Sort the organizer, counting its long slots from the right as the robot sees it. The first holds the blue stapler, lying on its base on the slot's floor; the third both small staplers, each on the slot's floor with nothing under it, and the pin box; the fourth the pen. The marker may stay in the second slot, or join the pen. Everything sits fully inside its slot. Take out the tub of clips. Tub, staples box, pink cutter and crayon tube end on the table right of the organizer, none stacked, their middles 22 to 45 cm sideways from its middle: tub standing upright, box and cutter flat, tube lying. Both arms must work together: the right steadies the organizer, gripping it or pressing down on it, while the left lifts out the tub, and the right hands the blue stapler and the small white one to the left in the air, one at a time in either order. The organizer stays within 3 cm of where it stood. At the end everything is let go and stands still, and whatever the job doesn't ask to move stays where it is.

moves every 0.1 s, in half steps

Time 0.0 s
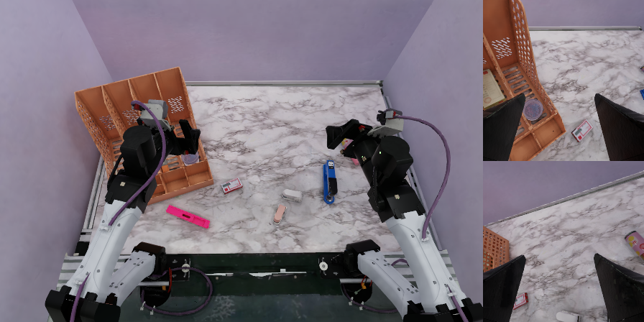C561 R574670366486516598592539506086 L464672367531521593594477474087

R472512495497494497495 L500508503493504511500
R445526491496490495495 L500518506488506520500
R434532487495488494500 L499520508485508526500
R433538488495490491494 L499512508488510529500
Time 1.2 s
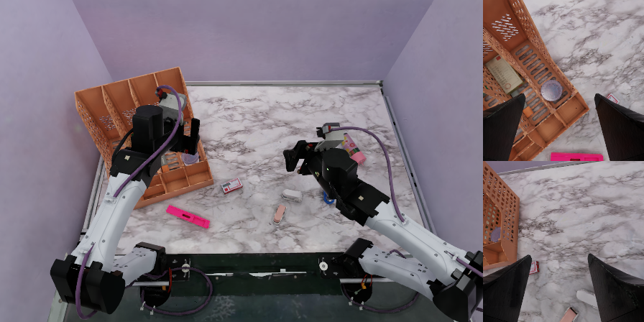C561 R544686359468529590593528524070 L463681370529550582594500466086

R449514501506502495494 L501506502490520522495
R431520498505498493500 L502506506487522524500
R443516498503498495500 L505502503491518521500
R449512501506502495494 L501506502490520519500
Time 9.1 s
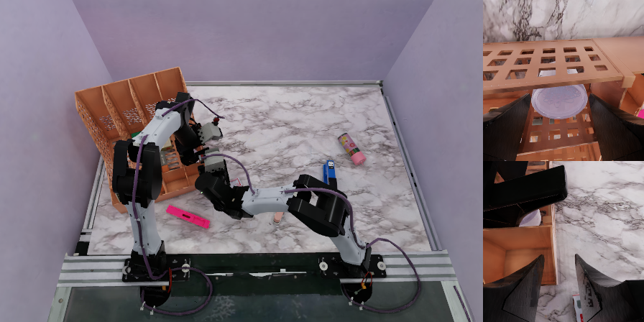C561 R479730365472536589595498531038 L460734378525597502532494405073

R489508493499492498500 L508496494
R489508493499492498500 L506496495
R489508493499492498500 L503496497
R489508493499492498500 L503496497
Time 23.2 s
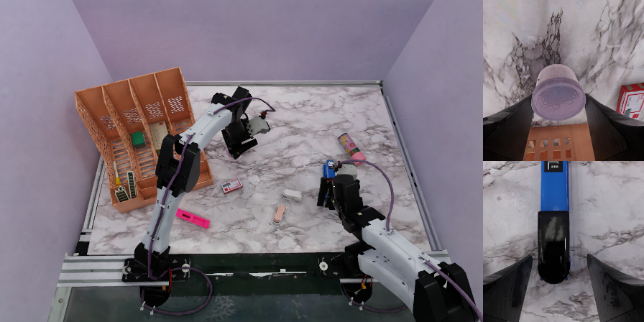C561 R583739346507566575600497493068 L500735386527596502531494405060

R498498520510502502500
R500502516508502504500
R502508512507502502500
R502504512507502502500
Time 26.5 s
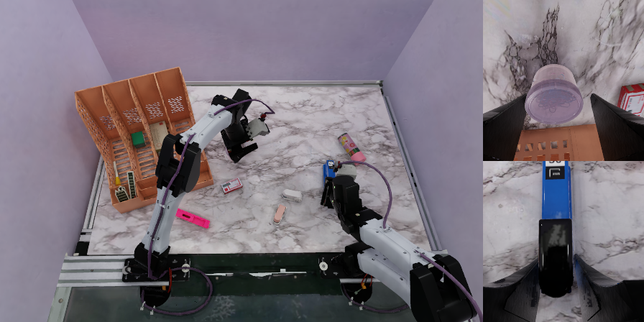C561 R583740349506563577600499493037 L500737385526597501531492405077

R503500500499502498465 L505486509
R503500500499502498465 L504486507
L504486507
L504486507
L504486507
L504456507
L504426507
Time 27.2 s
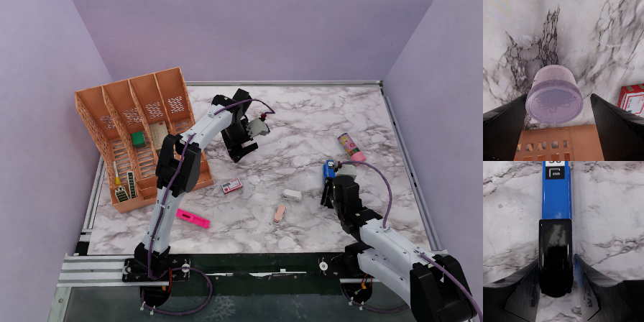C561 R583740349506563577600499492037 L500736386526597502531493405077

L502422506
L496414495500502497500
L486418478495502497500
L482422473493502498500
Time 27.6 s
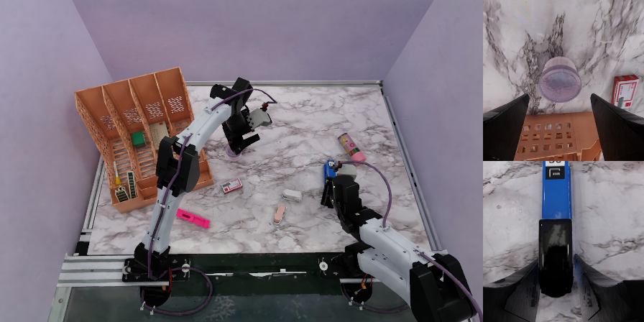C561 R583740349507563577600499492037 L501725387528596505531496405077

R499468498 L471412459496508483495
R497438500 L457404442499512467495
R483418501498484501490 L443396425501518455492
R466402513503470503490 L444374437514518442495
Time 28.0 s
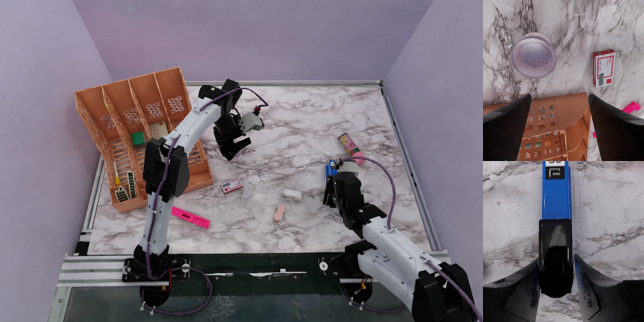C561 R584735347508567574600496493037 L493719377534594496527486405070

R449416520504458505490 L459368454524520435493
R439440520503448503490 L473384455525524437495
R446462517503454503490 L490416466520524449500
R442470518503452503490 L491424461517526452495
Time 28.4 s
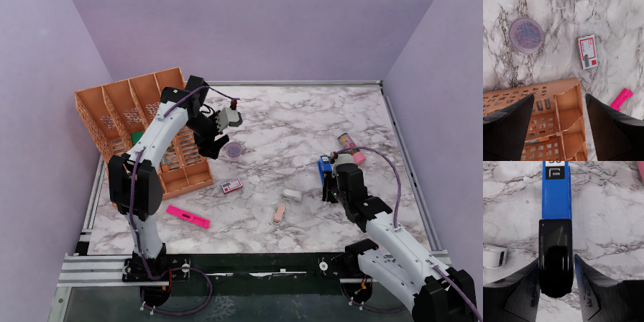C561 R579729348496570571599496510037 L485706370555584501519489402064

R436462523507448505490 L485424455517526452500
R441454529511454507490 L485428458515522456500
R432448534513450510490 L478416448518520453495
R426446533513446510490 L479410437520524449495
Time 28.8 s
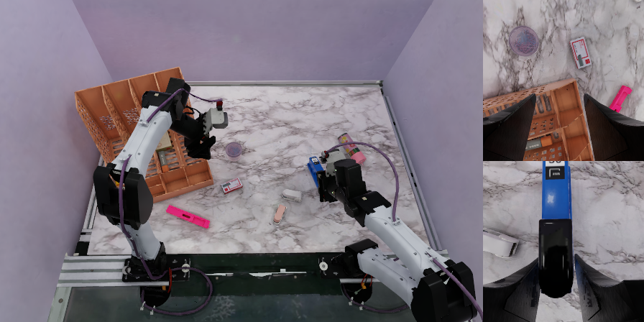C561 R574729348484574566596496527037 L481700366568574502510493401058

R418446533512438511490 L507440437515522456500
R412444532512434511490 L539466447510520463500
R408442530513432512490 L547480466507514474500
R407442529513430512490 L542478485506510479500
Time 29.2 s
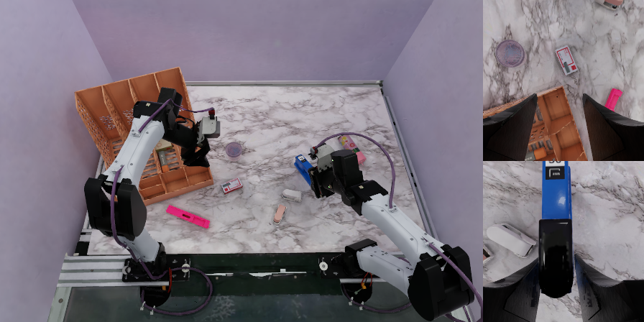C561 R566726351470576558587498549037 L482699359575566498502495400056

R403442527514428514490 L524468498509504482500
R400442524514426514490 L514466498507502484500
R399442520514426517490 L512468495504502486500
R398440518515426518490 L512468493504502486500
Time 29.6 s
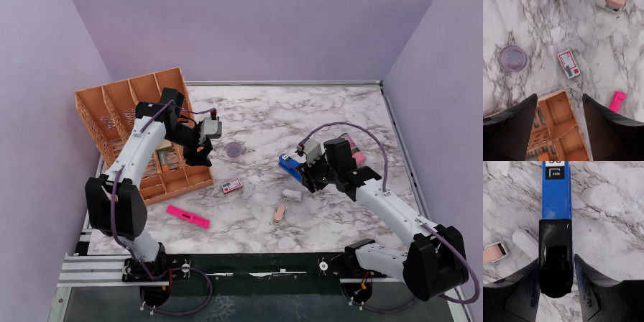C561 R557723354455576546571499570037 L483699360576565499501497400056

R396440517514428520490 L511468491503502487500
R397440514512426521490 L511468491503502487500
R394440511512426524490 L511468491503502487500
R394442508511426525490 L511468491503502487500
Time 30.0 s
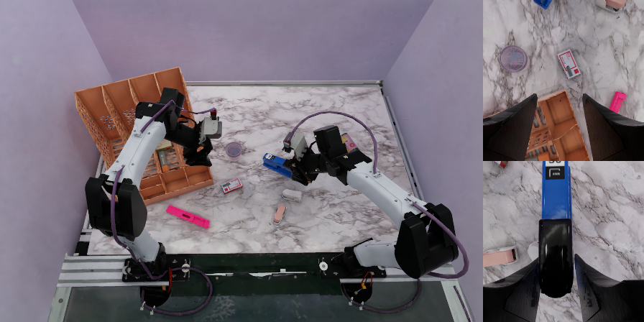C561 R546720357443575532550501587037 L483699360576565499501497400056

R393442503512426527490 L511468491503502487500
R392442499510426528490 L511468491501502486500
R394440498510430531490 L511468491501502486500
R400442493507436530490 L509470492503500487500
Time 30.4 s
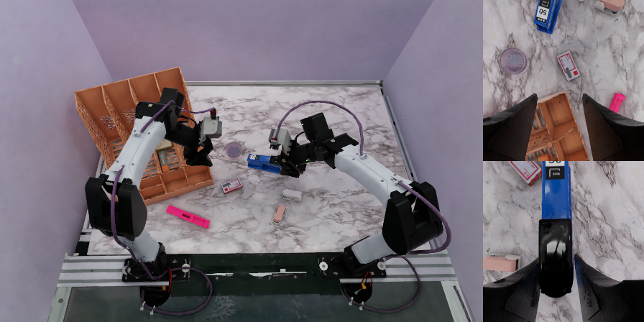C561 R535717360434573516525502597037 L484699360577563498500497400056

R410446489507442530490 L506472492502500490500
R429452484505454527490 L505472493502500490500
R436456480503466526490 L505474493502500490500
R441458479502474524490 L505474493502500490500
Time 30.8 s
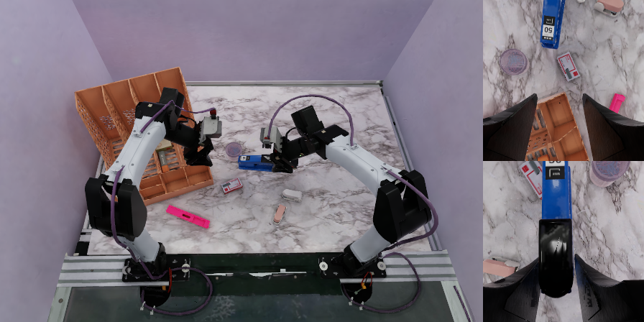C561 R529715361430571506511502599037 L484699360578563498500497400056

R441458482502478524490 L505474493504500492500
R440458485503478526490 L505474493504500492500
R443458488503480526490 L505474493504500492500
R444458489503482526490 L505474493504500492500
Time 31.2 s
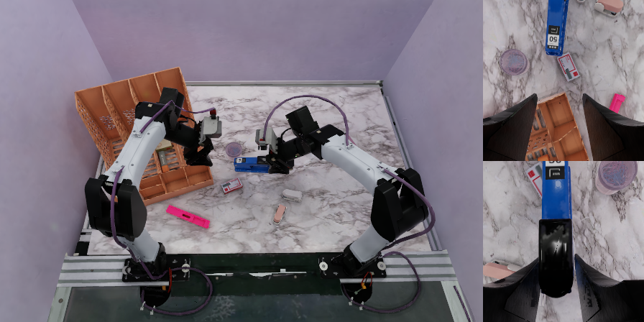C561 R526716360430571504508502600037 L484698360578563498500497400056

R443454491503482526490 L505476493502500490500
R444452492503482526490 L503478495502500493500
R448452494503484526490 L503484497
R455454493503486526490 L502492499
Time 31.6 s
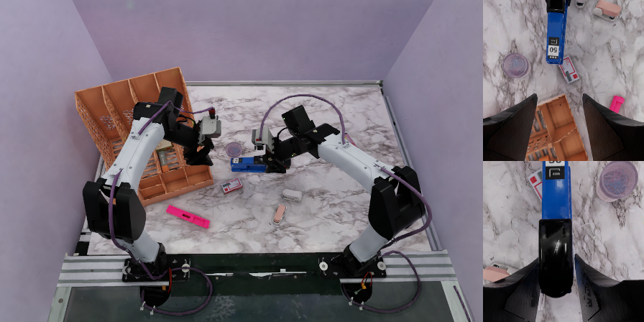C561 R523715360430571503506502600037 L484696359579561499500499400056

R461458491502486524490 L500494500
R461458491502486524490 L500494500
R461458491502486524490 L500494500
R461458491502486524490 L500494500
R461458491502486524490 L500494500
R461456491502486524490 L500494500
R463458490502488524490 L502494499
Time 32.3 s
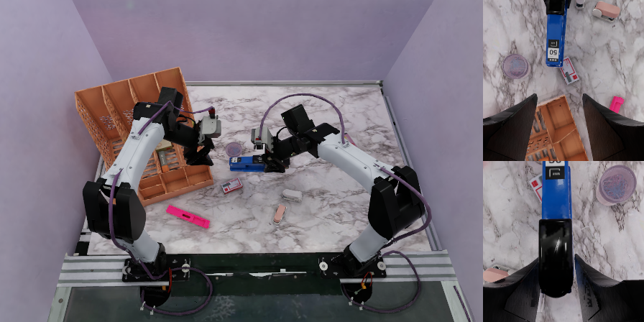C561 R522714360428570502504501600037 L485696359580561499500499400056

R468466490501488523490 L502496499
R475472489500490518490 L500496500
R480476488499492517490
R481476490500492516490
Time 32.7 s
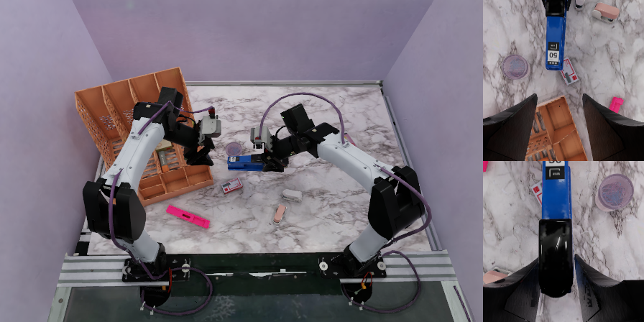C561 R521713360427568502503501600037 L485696359580560499500499400056

R481476490500492516490
R481476490500492516490
R483476489500492516490
R483476489500492516490
R483478489500492516490
R483478489499492514490
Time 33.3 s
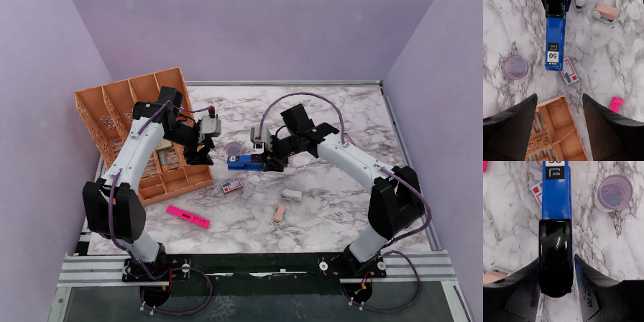C561 R521713360427568502503500600037 L485695359580560499500499400056

R483478489499492514490
R483478489499492514490
R483478489499492514490
R492488494499496508490 L511516504499502496500
R501500502500500500490 L522530508499506493500
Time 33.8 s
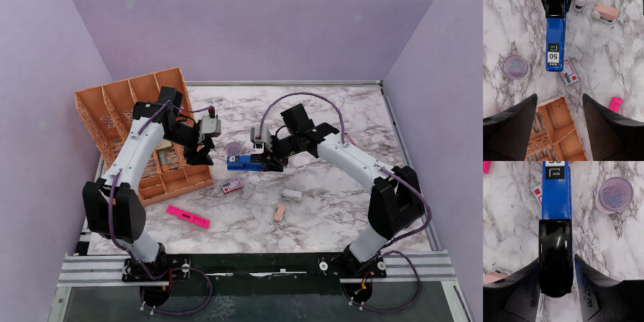C561 R520713360426567502503501600037 L485695359580560499500499400056

R503502503 L533544511501508492500
R503502503 L538560515499508490500
L546564514499508490500
R503502503 L544558512499506493500
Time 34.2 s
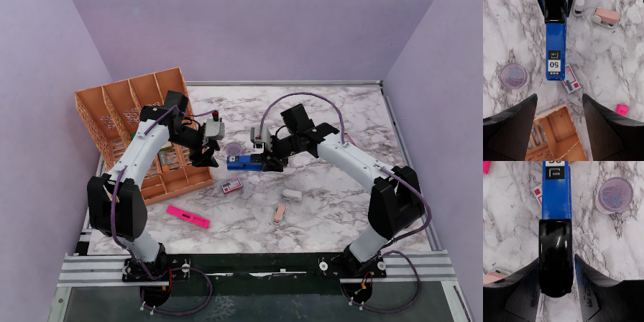C561 R520713360426567502503501600037 L489700360582556496496499400056

L534542513500504494500
L532534510
L529534507
L528538502
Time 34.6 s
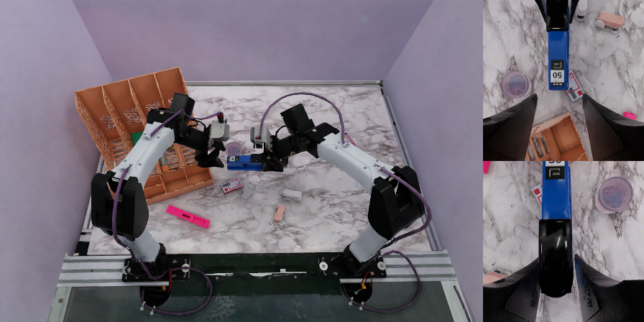C561 R520713360426567502503501600037 L493702361584555496495500400056

L523534502
L519532505
L519532505
L520536502
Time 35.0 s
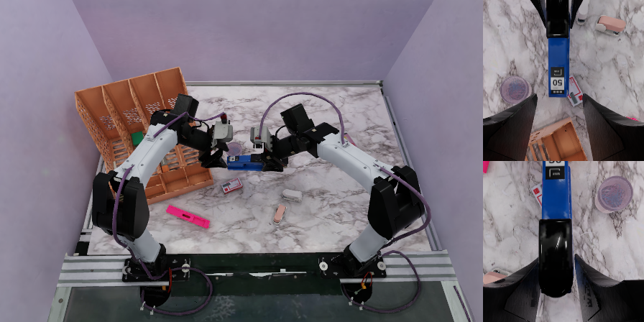C561 R521713360426568502503501600037 L496703361584554496495501400056

L523540499
L517536501
L511534504
L507532505
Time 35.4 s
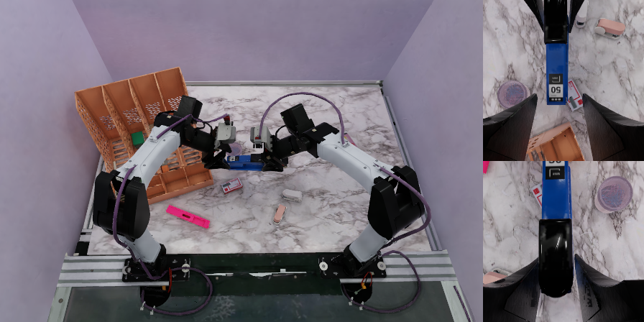C561 R520713360426568502503501600037 L498704360584554496495500400056

L504530505
L504532502
L504532502
L504532502
L503530500
L503532500
L503532500
L503532500
L503532500
L503532500
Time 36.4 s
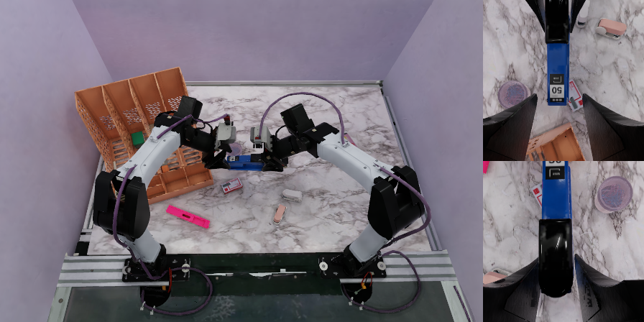C561 R520713360426568502503501600037 L498705361584553496495500400056

L503528500
L503516503
L500506506
L498500504
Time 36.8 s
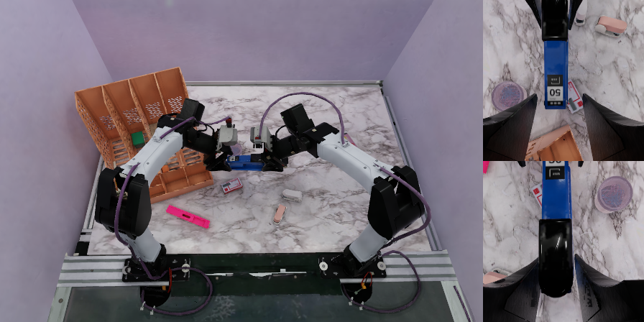C561 R520713360426568502503501600037 L498708360584554494494498400056

L495500504
L497502503
L497502503
L497502503
L497502503
L496502501
L496502501
L496502501
L496502501
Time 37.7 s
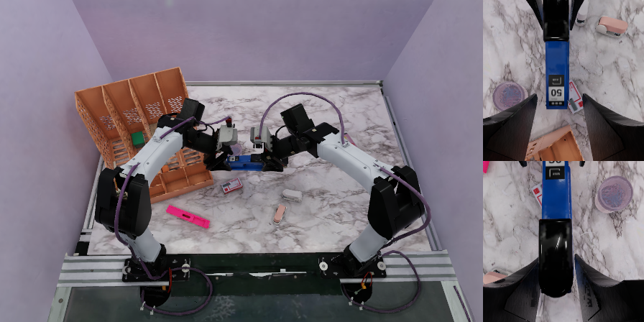C561 R521713360426568502503501600037 L499708361584554495495499400056

L496502501501498502460
L496502501501498502460
L496500501501500502460
L497498500501500502473
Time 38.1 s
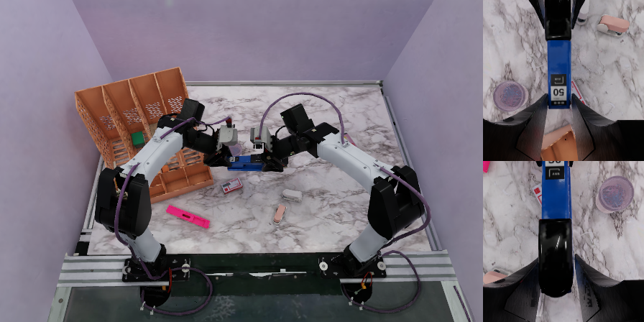C561 R521713360426568501503501600037 L498708361584554495495499400028

L497498500501500502472
L497498500501500502472
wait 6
R500498500502500499529
R500500500502500499529
R500498500502500499528
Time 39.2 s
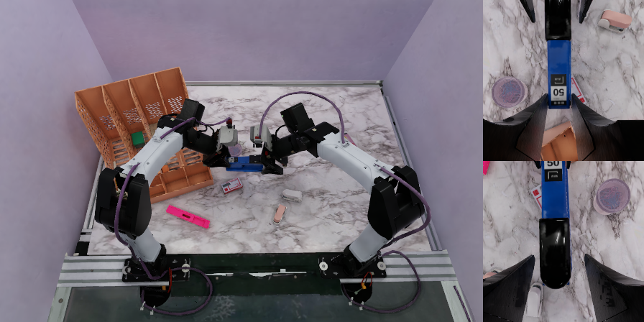C561 R520712361426567502503499600063 L497710361582557496496499400028

R503506497 L504490499
R506510492 L510486499501502492490
R506512492 L510486499501502492490
R506512492 L510486499501502492490
R506512492 L510486499501502492490
R506512492 L510486499501502492490
R529492491 L510486499501502492490
R552472490 L510486499501502492490
R558464488 L510486499501502492490
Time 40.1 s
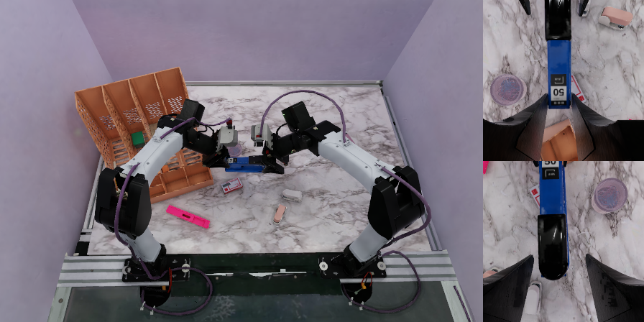C561 R522711362426568503504499600065 L497710361582558496496498400028

R575452489497504497500 L508486501501502492490
R581448484495504497500 L508488501502502493490
R581452482495504497500 L507490502503502495490
R586472490491514492500 L490476503502498499490
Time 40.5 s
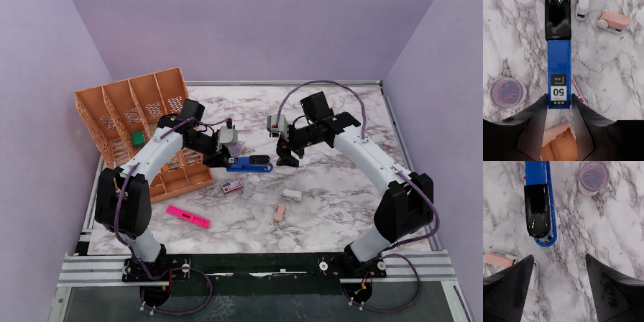C561 R533703365428569508509498600065 L498709360583556495495498400028

R590494495488522486500 L474460503500494500490
R579508494486524486500 L467452504498492501490
R585514505487530482500 L466448503496482508490
R588516512489534481500 L467450499495472512490
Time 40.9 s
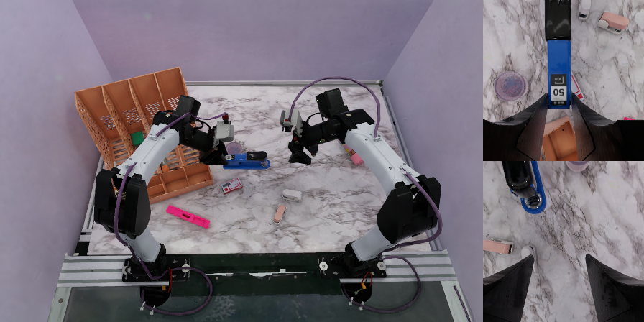C561 R544703367432572514521501598065 L495706361583556497500496400028

R581516510487532482500 L474458493494472515490
R586516512487536482500 L471464496493466519490
R590518513486538480500 L470474499491460523490
R580518511485534482500 L473484502491462523490
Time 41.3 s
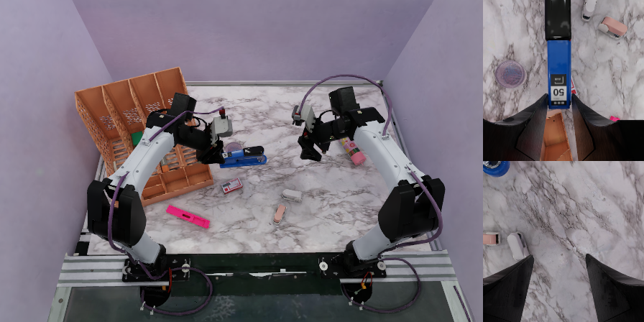C561 R555705372440577523537501593065 L492701360580560505513491401028

R585520515483538480505 L474484503492458525490
R589526516480540480505 L473484505494456524490
R581534513479536481500 L472486508495458522490
R588540512476538481500 L472484510498456523490
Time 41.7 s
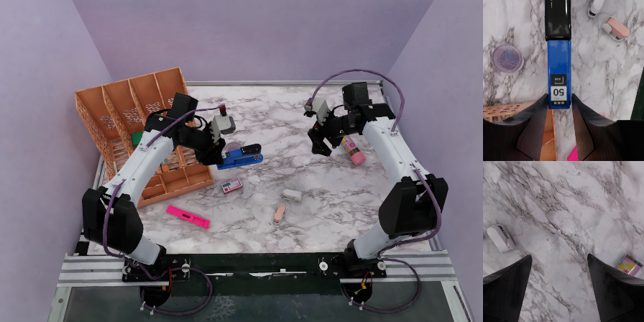C561 R566705377450581530552500585069 L491699359574567512528486405028

R591540512476538481500 L472486513498454523490
R584534510477536482500 L473488515500456521490
R588534512475538482500 L472484516501454520490
R591536512475538482500 L467482517504450520490
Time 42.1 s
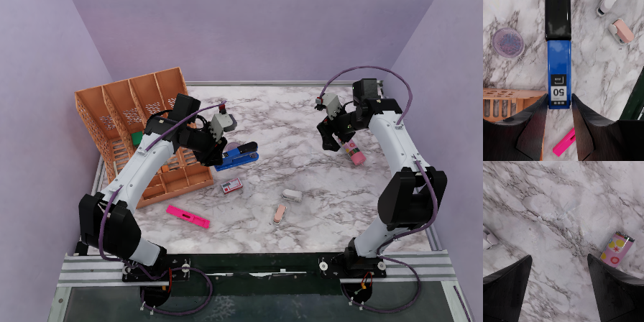C561 R578708382461586533565501576069 L489699358566572519543483411028

R586536509473536483500 L469482519505452519490
R590538508473536483500 L469480519505452519490
R592538507472536482500 L469480519505450519490
R589536506473536483500 L467482520505450519490
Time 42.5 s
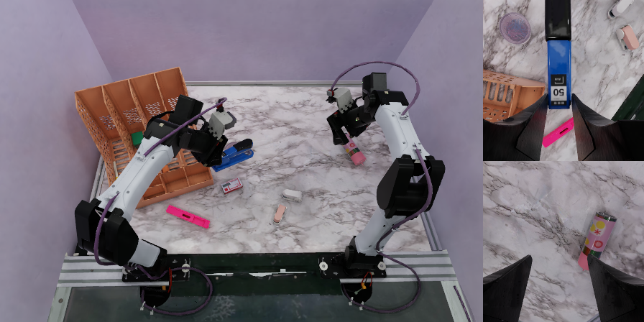C561 R590710388472590533577501564069 L488698357558577527558483421028

R595538507470536483505 L467478520507450518490
R596540503469536484505 L464474520510448518490
R596540503469534484500 L464472522511448517490
R578564497471530488500 L461468522513444518490
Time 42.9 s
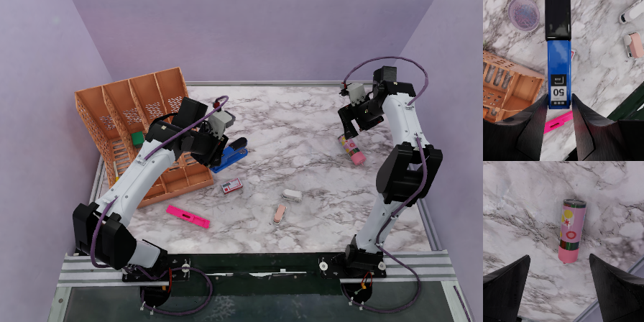C561 R603714394483594530586499551074 L487698356549581533572485432028

R559584490473522489500 L460464523513438518490
R534576482476516494500 L461466525514448517490
R520556483482510494500 L461460528517444514490
R515538480486506496500 L458456528520438515490
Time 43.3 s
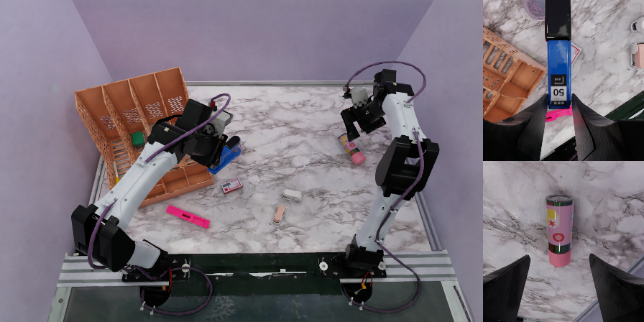C561 R608720395487596526589500545074 L485697355538584539584487447028

R512528477487506497500 L457452526521432516490
R511528475487504497500 L455450524524428516490
R511528475487504497500 L451448528526426515490
R511528475487504497500 L446450529527422517490
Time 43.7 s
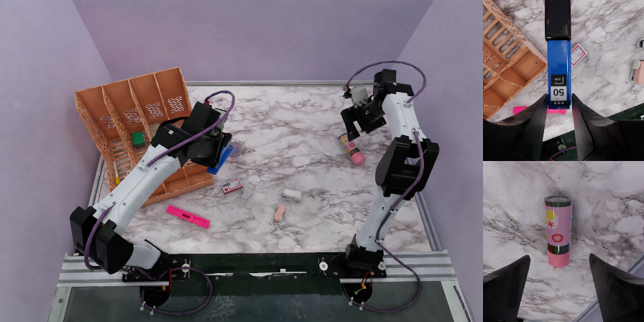C561 R608720395487596526589500545074 L484695354524585547594492468028

R509528474487504497500 L442450530528422515490
R511528473486504499500 L442448530531422516490
R511528473486504499500 L438452531534422516490
R509528474486504499500 L435454531535422517490
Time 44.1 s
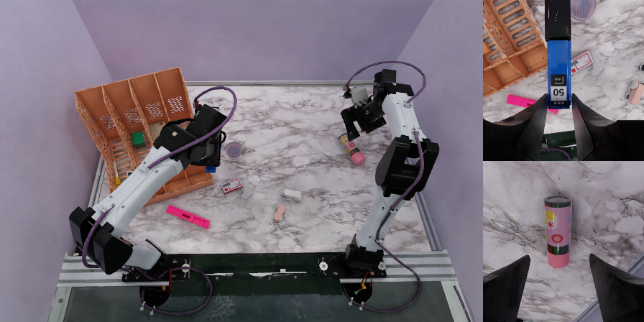C561 R608720395487596527589500545074 L481693354507584554600495494028

R509528474486504499500 L432454534537422519490
R509526474487504497500 L429454536538422520490
R509528474487504497500 L428462542535434520490
R509528474486504499500 L432472547532448520490
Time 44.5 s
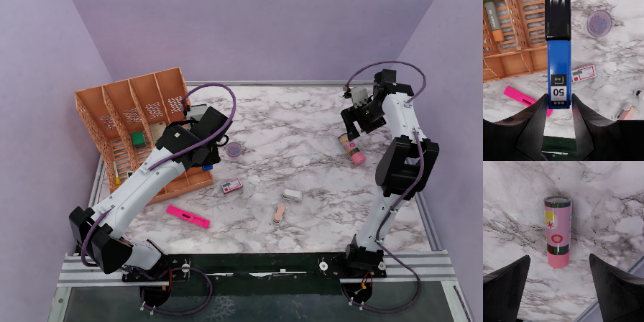C561 R608721395487596527589500545074 L478690354493580559598495518028

R511526473486504499500 L434480545528462521490
R511526473486504499500 L436484546524468522490
R511526473486504499500 L436486546524472522490
R509526474486504499500 L436488546524472522490
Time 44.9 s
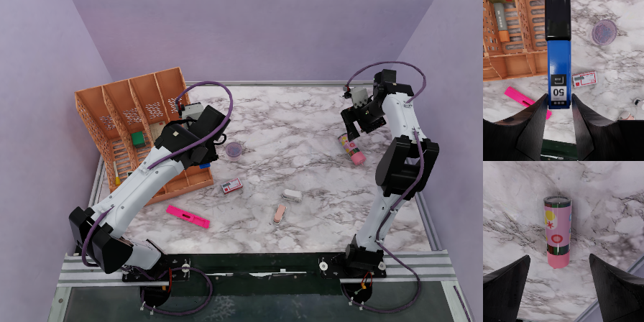C561 R608721395487596527589500545074 L475690356489579560597495524028

R508526472486504499500 L438490544524474522490
R508526472486504499500 L444486542524476522490
R508526472486504499500 L450480540524478522490
R508526472486504499500 L454476539524480522490
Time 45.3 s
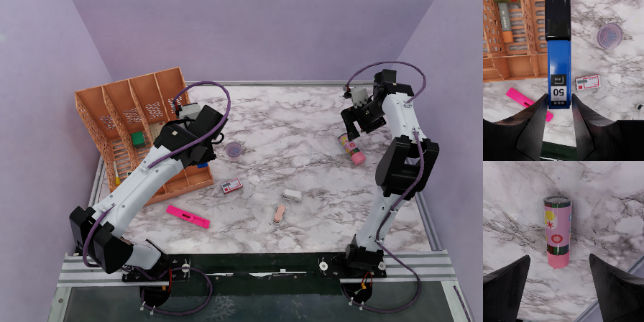C561 R608721395487596527589500545074 L473691357487579559596496527028

R508526472486504499500 L454476536524480522490
R509524474487504497500 L454476536524480522490
R508520478489504499500 L454478536524480522490
R506514485492502499500 L456476537524480522490
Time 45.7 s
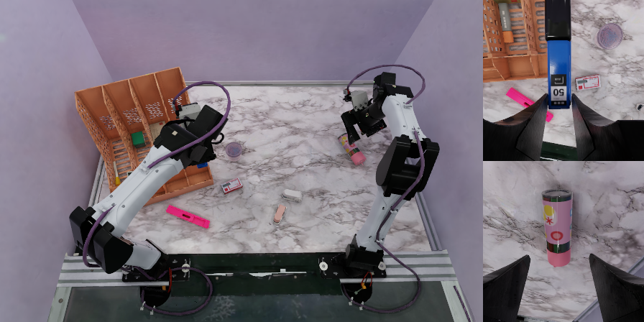C561 R609723393488596524590500544074 L473691357487579559596496527028

R502508490494502500500 L456478537524480522490
R499508490 L456478537524480522490
R499508490 L456478537524480522490
R499508490 L456478534524480522490
R501506492 L456478534524480522490
